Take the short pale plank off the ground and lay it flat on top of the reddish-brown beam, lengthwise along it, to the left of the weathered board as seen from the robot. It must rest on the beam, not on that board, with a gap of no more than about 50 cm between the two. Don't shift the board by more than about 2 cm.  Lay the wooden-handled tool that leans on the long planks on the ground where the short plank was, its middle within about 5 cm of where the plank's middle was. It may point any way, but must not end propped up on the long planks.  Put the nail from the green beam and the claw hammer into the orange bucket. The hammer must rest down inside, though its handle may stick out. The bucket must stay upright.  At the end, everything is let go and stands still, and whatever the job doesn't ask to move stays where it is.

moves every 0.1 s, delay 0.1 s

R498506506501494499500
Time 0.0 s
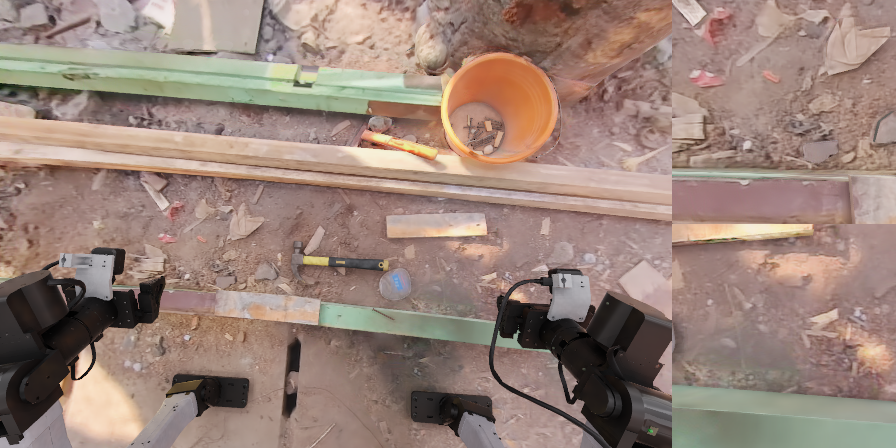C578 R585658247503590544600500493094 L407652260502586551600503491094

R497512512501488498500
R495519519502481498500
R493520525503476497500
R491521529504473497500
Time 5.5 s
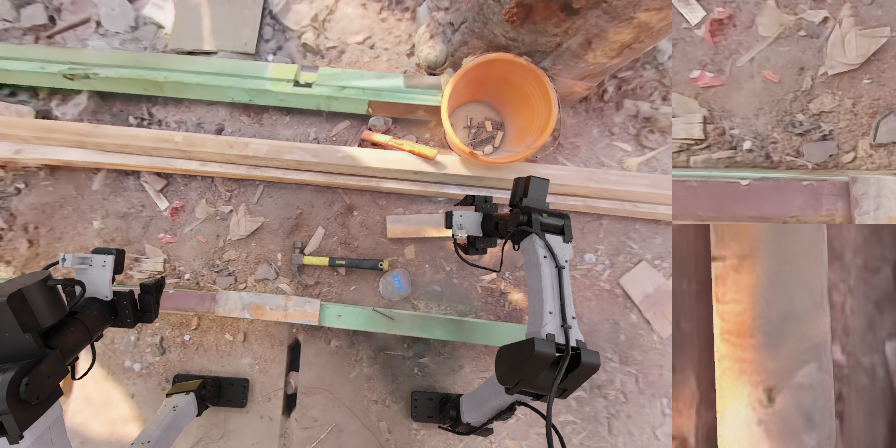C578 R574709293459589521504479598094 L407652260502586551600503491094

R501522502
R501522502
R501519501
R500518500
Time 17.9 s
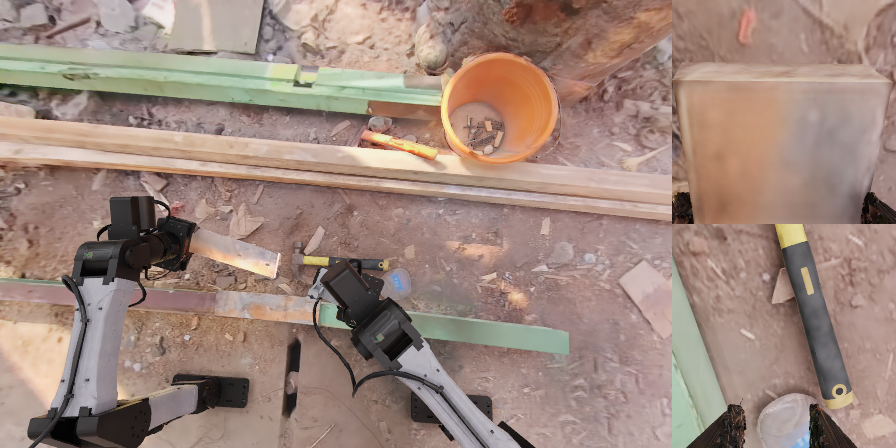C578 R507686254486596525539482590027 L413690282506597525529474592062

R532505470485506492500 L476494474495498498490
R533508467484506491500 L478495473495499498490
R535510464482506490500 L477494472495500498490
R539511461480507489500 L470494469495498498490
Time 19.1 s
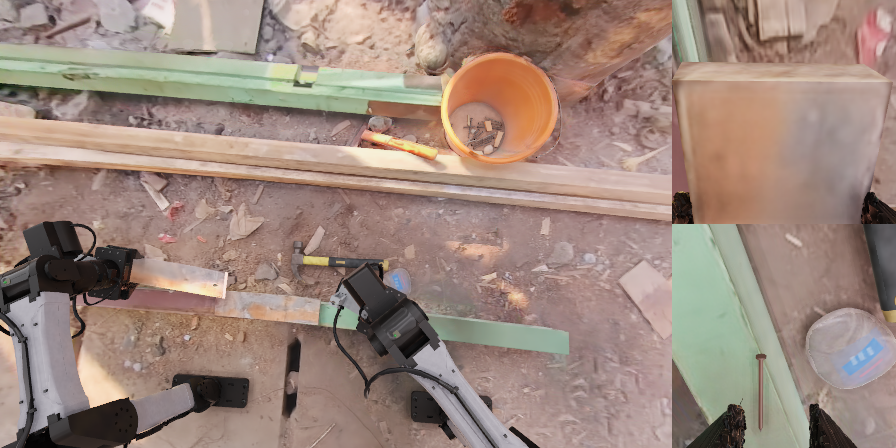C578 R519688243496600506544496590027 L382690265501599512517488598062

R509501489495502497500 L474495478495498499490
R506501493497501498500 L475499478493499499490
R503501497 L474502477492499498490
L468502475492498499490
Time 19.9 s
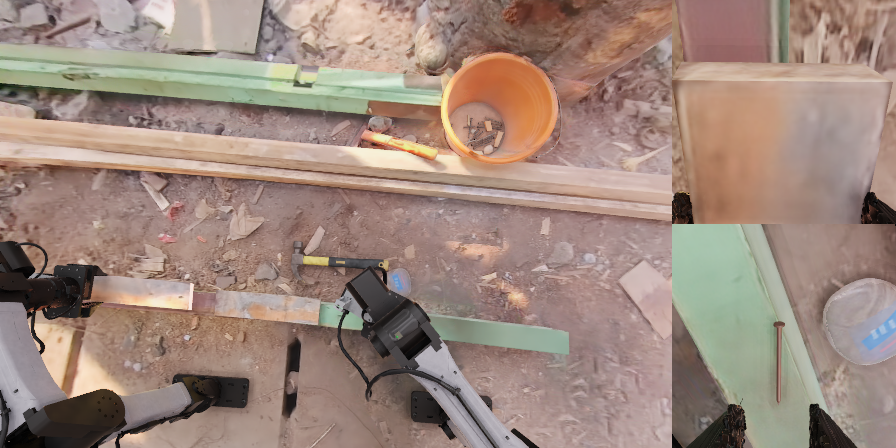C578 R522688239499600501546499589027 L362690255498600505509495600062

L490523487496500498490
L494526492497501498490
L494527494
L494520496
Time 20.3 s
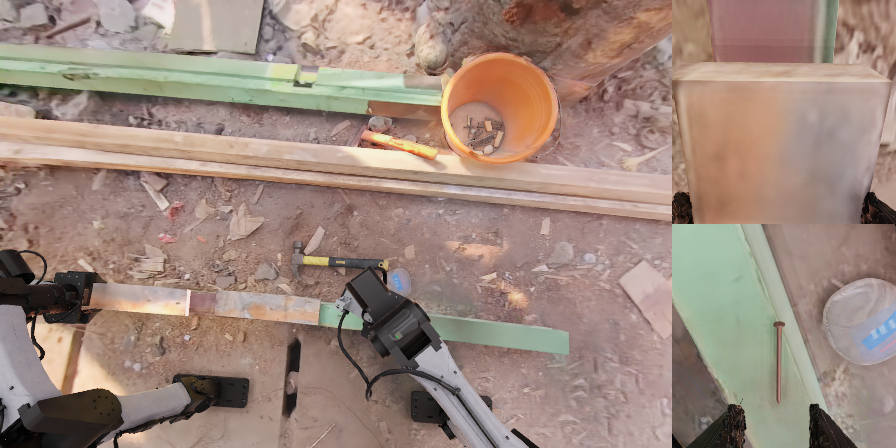C578 R522688239499600501546499589027 L358696251499600501508499600062

L495518497
L497517498
L498517497
L498516497
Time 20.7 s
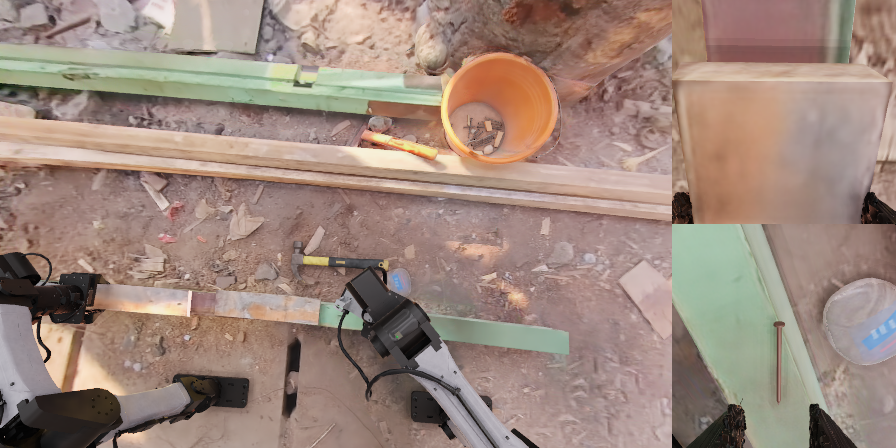C578 R522688239499600501546499589027 L357700251499600501508499600062

L498515497
L498516496
L498516495
L499515496
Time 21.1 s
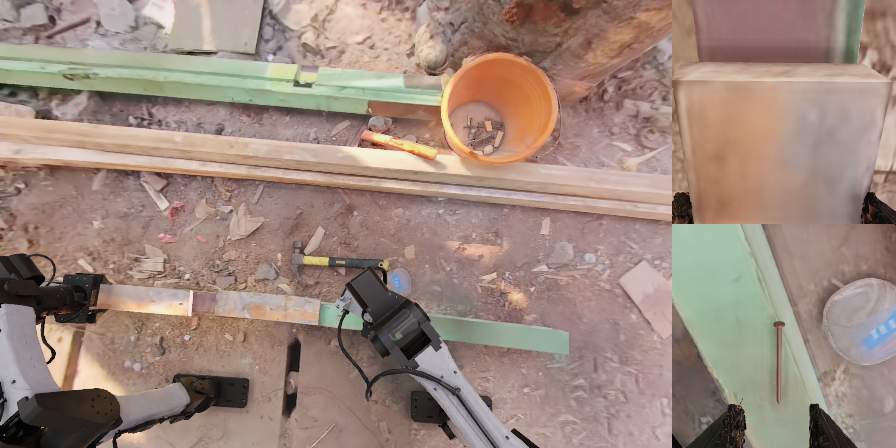C578 R522688239499600501546499589027 L357702251498600502508498600062

L500514495498500498526
L500514495498500498526
L500514495498500498522
L499510496
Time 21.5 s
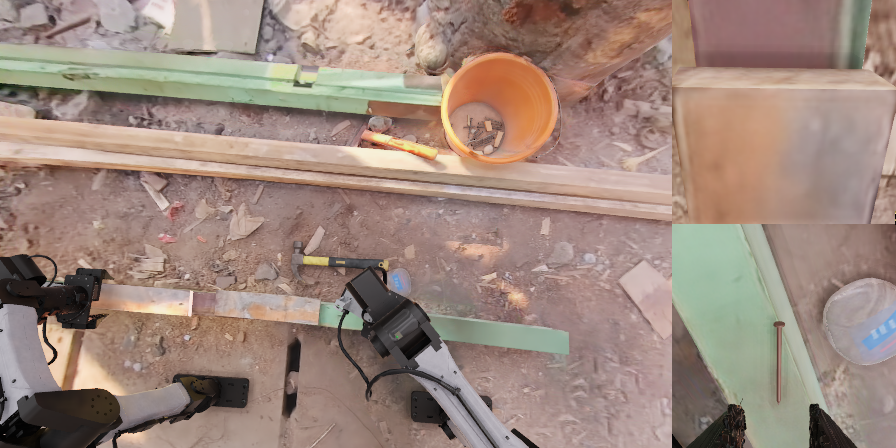C578 R522688239499600501546499589027 L356704250498600502508498600086

L500509496
L500507496
L501504498
hold
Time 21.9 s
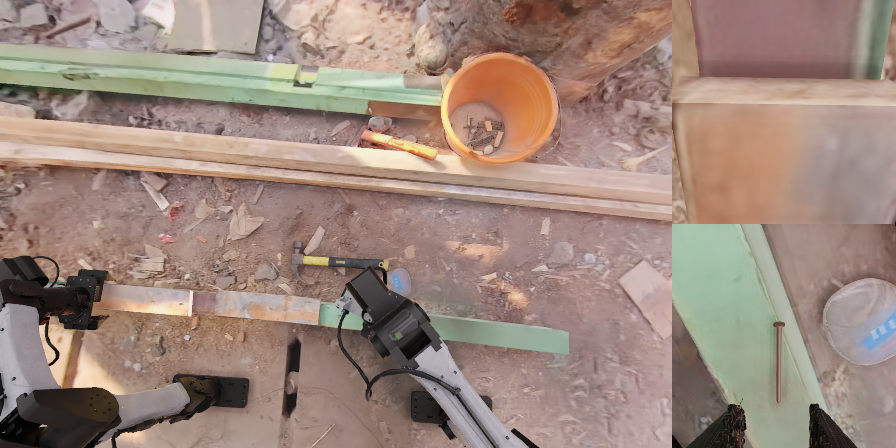C578 R522688239499600501546499589027 L356706250499600501508499600086

hold
hold
R503510498503500498494 L500486500
R507520495505500497494 L500472501
R506526496505500497500 L499458504503500500500
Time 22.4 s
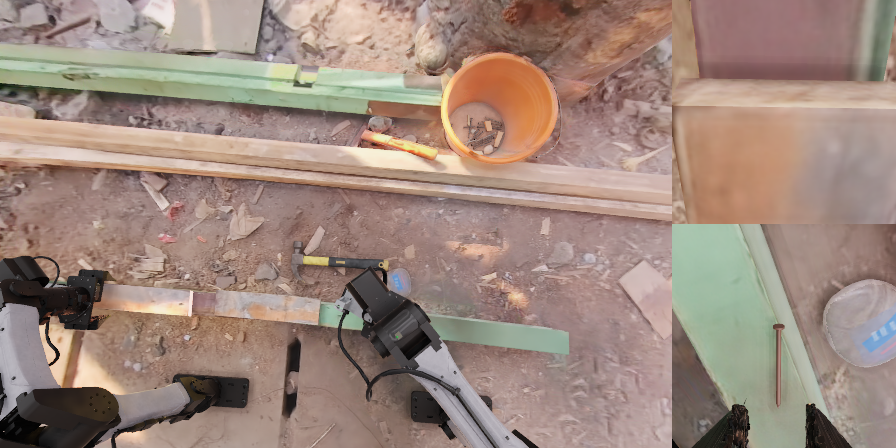C578 R523690238500600501546499589023 L356705250499600501508499600086

R501523502506500498500 L500453506505500499500
R496518507507500500500 L505458504505500497500
R496512507506500500500 L508470500503500495500
R496509506505501500500 L509475501504500495500
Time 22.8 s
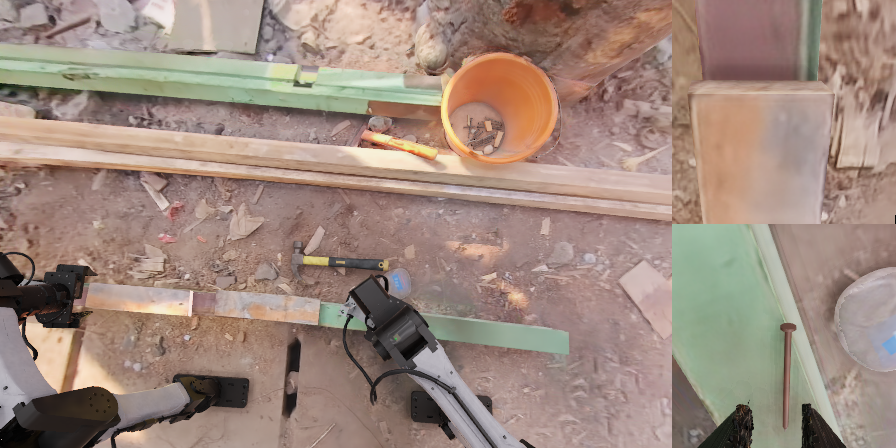C578 R525699236502600502545497589022 L353694253496600506508494599086

R496508506504501500500 L508478503505501495500
R497509504503501499500 L507478506506501495500
R498508503 L506480507506501496500
R498507503 L506483506505500496500
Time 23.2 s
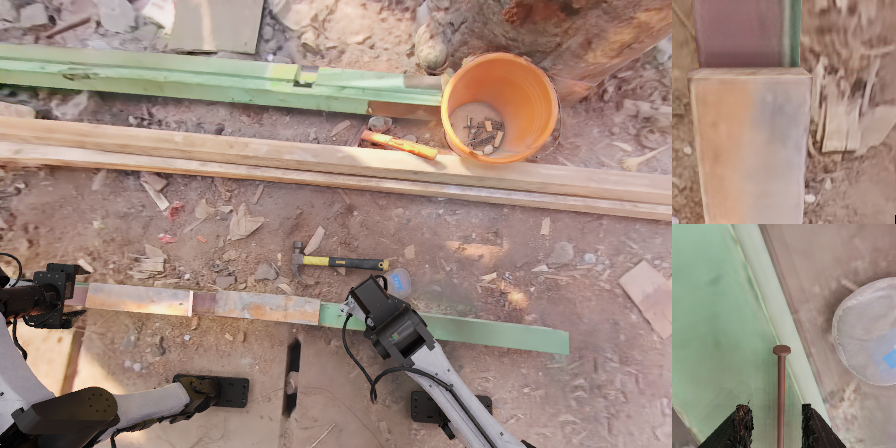C578 R525702237501600504546496589022 L353689254497599510509490599086

R498507502 L506484505505500496500
R499508502 L505484505505500496500
R499508501 L505483505505500496500
R499507501 L505484505505501497500
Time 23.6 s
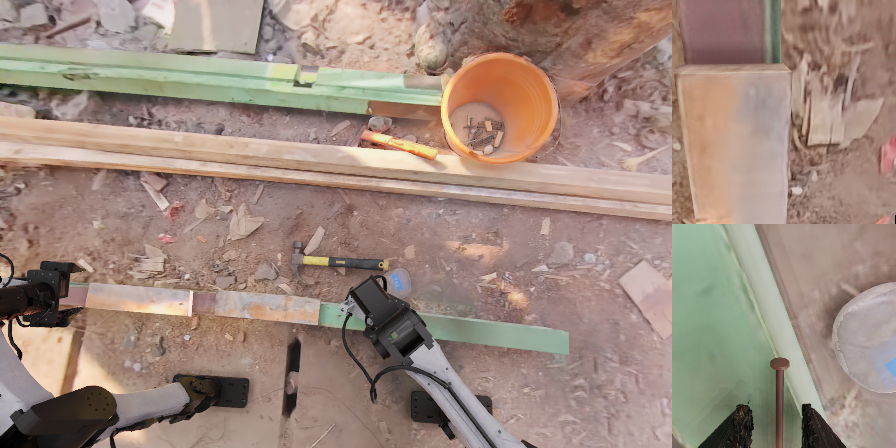C578 R524703238500600505546496589022 L353686255498599514508486599086

R499505502 L506487504504501497500
R499505501 L506489502503500497500
R499505500501500498479 L506490502502500497500
R499505500501500498479 L505490502502500497500
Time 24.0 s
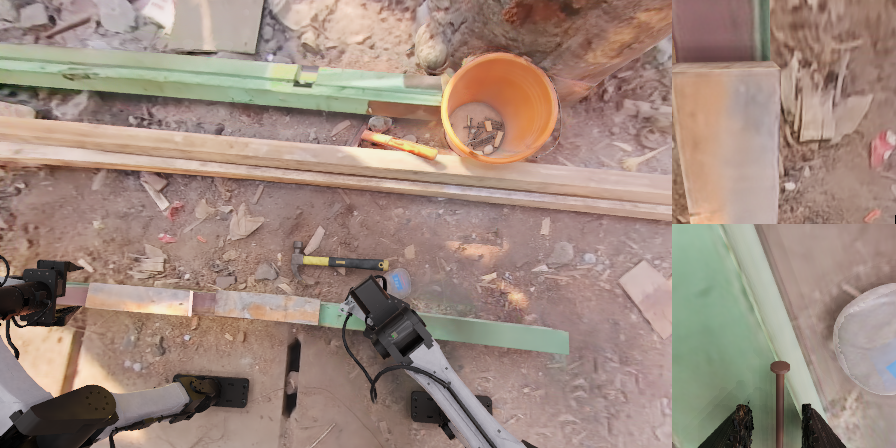C578 R524704237500600505546496589014 L353685256499599516509484598086

R500504501502500498493 L505491501502500498500
R500504501 L505492501502500498500
R500504501 L505493500
R500504501 L504494500
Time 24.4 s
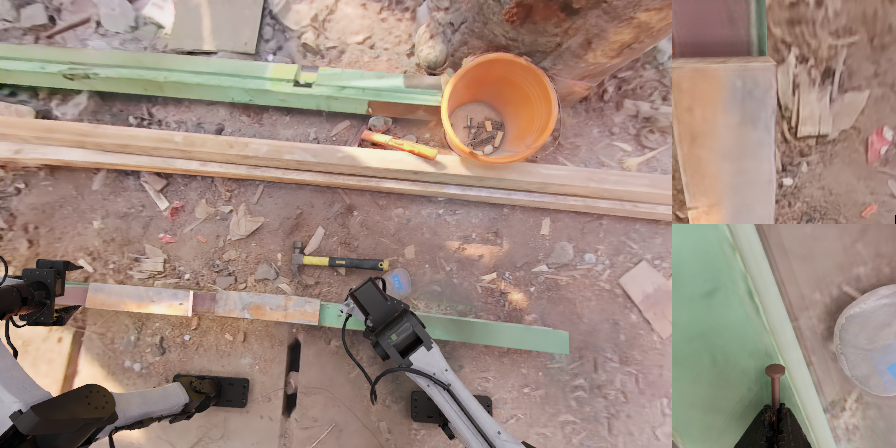C578 R524704237500600506546495589004 L353684257501599517508484598086

R500504501 L502495500
R500504501 L501497500
R500504501 L500497500
R500504501
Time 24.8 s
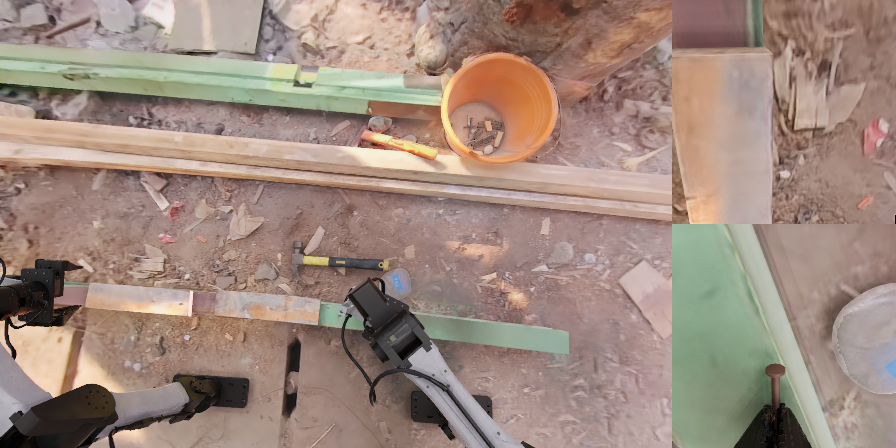C578 R524704237501600506546494589004 L354683257502598517508483598086

R500504501
R500504501
R500504501
R500504501
R500504501
R500504501
R500504501
R500504501
R500504501
R503486505
R505468509500501500497
R512451520505505503497
R520441528508508505497
R530452528510511506497
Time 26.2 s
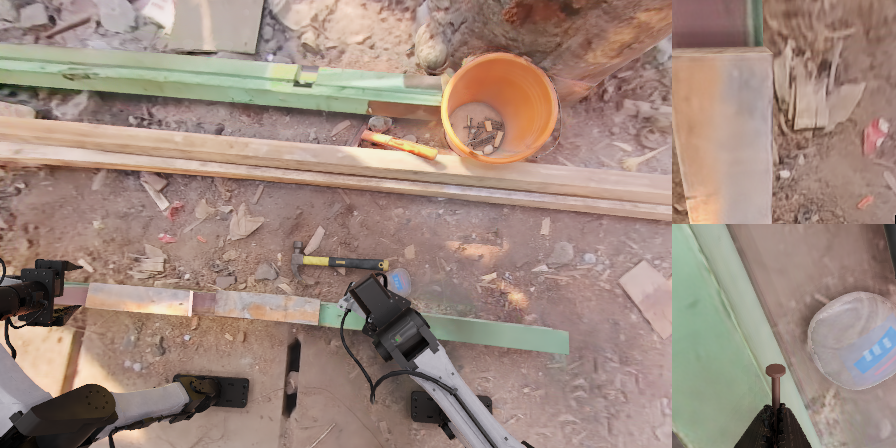C578 R524696243498599512550491586004 L354683257502598517508483598086

R532460527512511507497
R523470517510507506497
R520471522512507507497
R519472528515508509497
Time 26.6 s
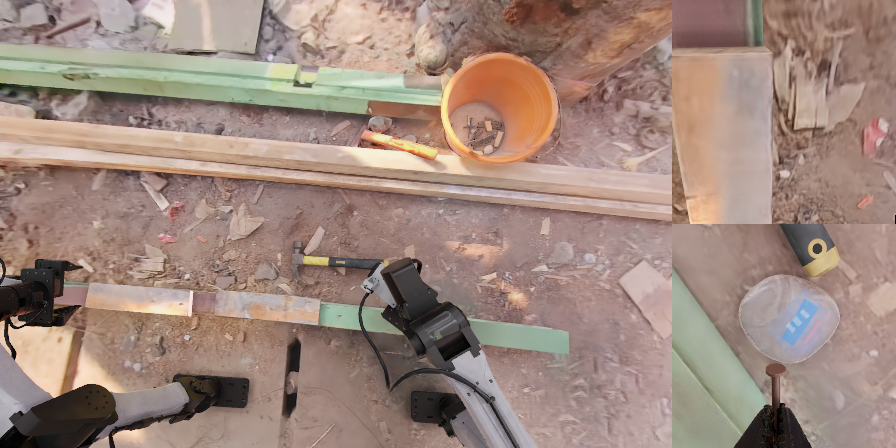C578 R533688250496598521562486578004 L354683257502598517508483598086

R516474526513507508497
R516472528516508509497
R516472530517508510497
R513475526514507510497
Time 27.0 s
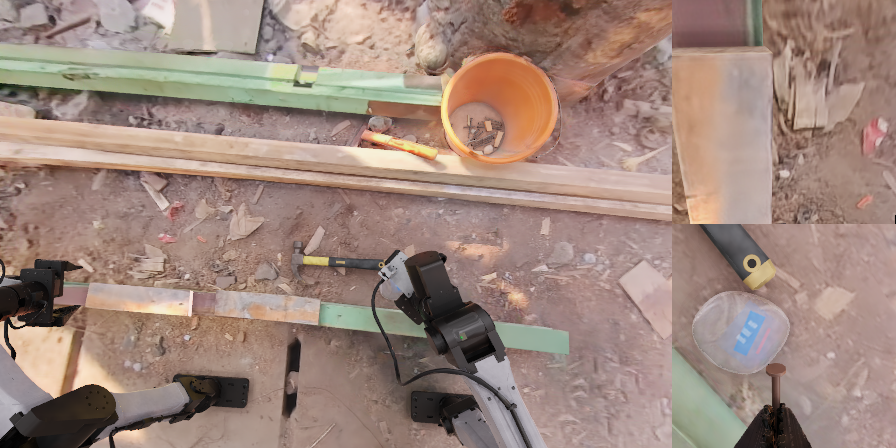C578 R540683258494595532570481569004 L354682257502598518508482598086

R515473529516508511497
R514471531517509512497
R511473526515507511497
R513470529517509512497
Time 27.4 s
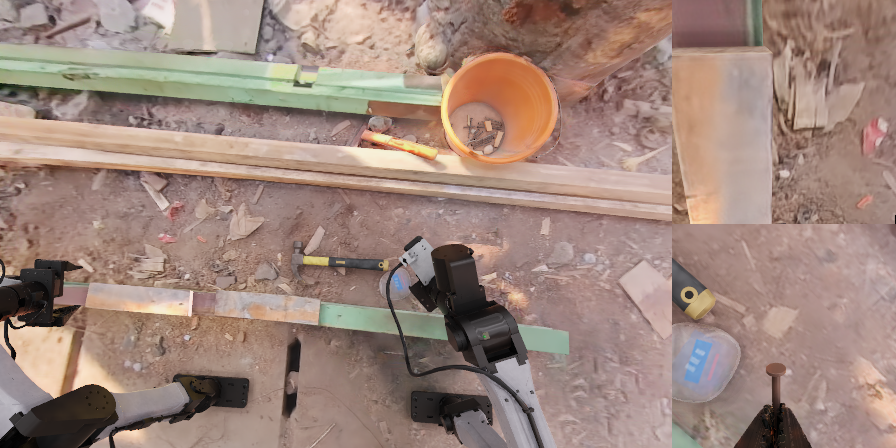C578 R547680266493590544578478558004 L354682257502598518508482598086

R514468532519510513497
R511471527516508511497
R513467531518509512497
R514465534520510513497
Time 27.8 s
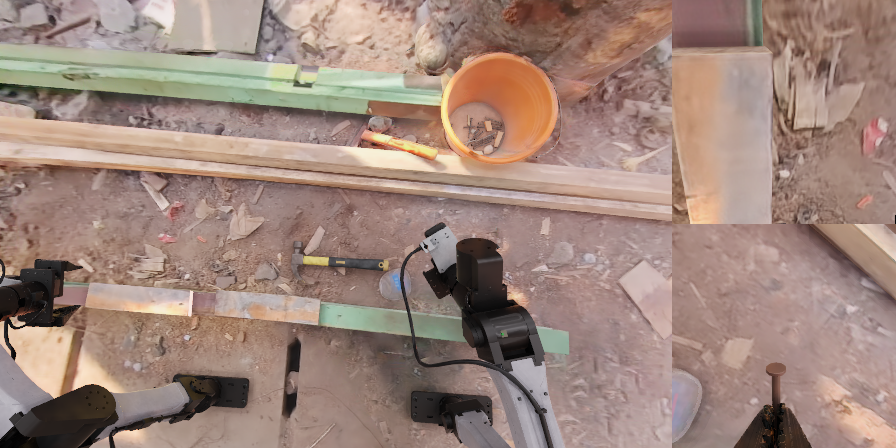C578 R552676273493583555586477546004 L354682257502598518508482598086

R512468529518508511497
R514466531519509512497
R515462534521510512497
R513465529519508511497
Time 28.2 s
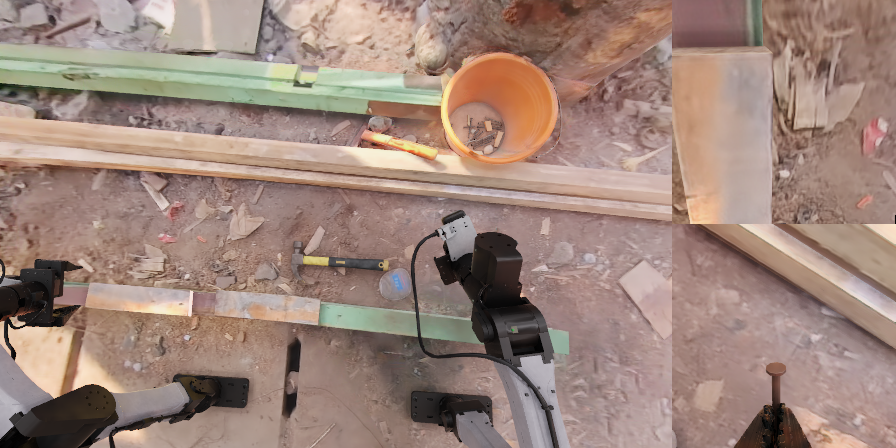C578 R558673281494576565592479533004 L354682257502598518508482598086

R515464531520509511497
R517464534521510512497
R514467530518508510497
R517466534519509510497
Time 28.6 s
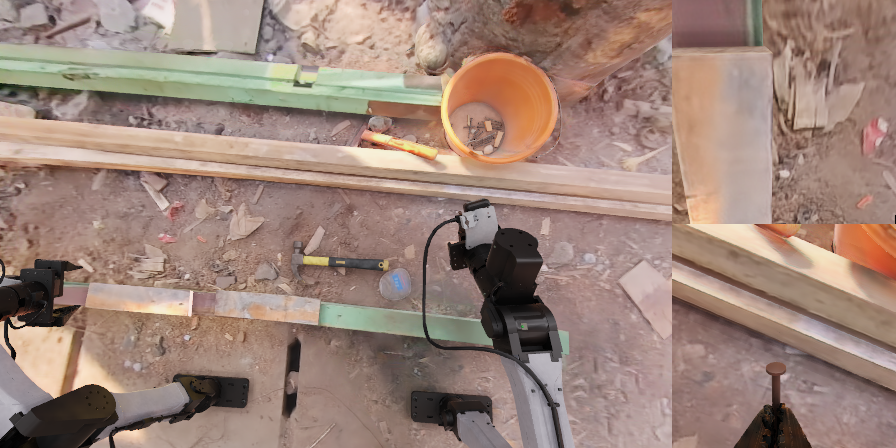C578 R564667288497565576597483519004 L354682257502598518508482598086

R518467537520510511497
R516471533517508510497
R518471537517508509497
R519470541518509508497
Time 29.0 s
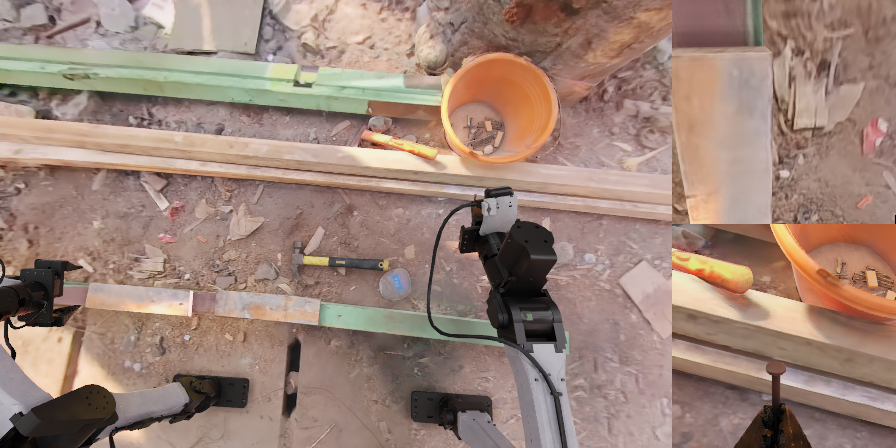C578 R569663296501556583599489507004 L354682257502598518508482598086

R522469544519509508497
R523465549519508507497
R524459551520508506497
R524458553520508504497
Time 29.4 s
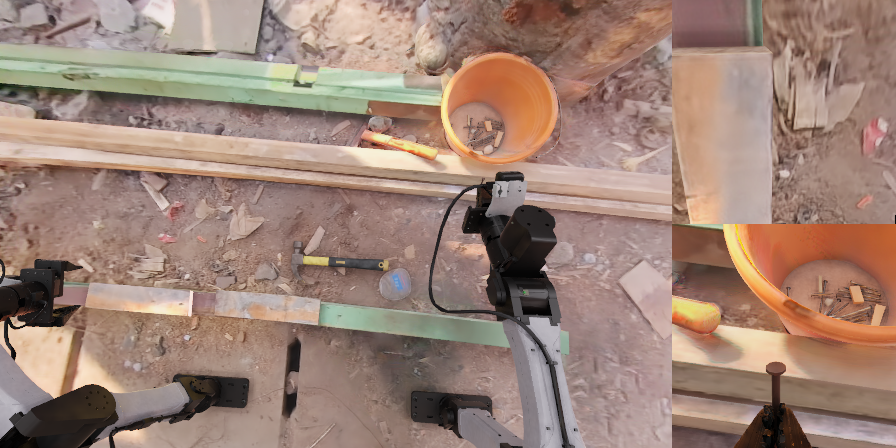C578 R574665306504550586600495498004 L354682257502598518508482598086

R519462539517506503497
R519468538514505502497
R520470541513504501497
R523471550514504500497
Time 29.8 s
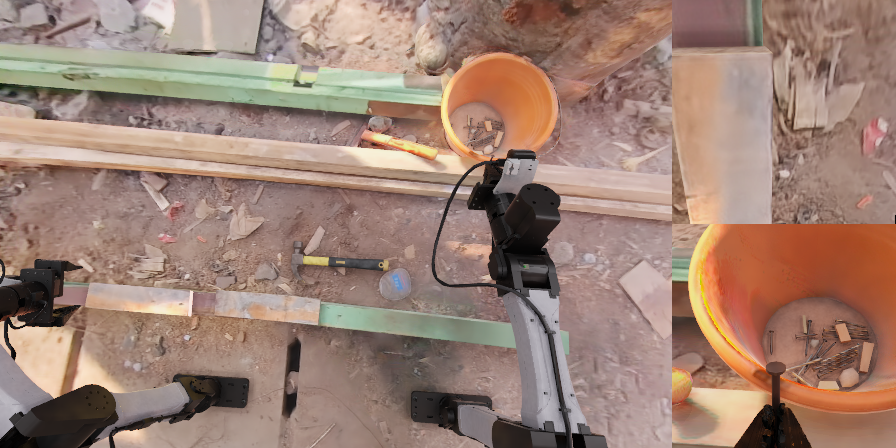C578 R579663318508544590600499492004 L354682257502598518508482598086

R519475538512503500497
R518478536510503500497
R518477539510502499497
R521476547511502499497
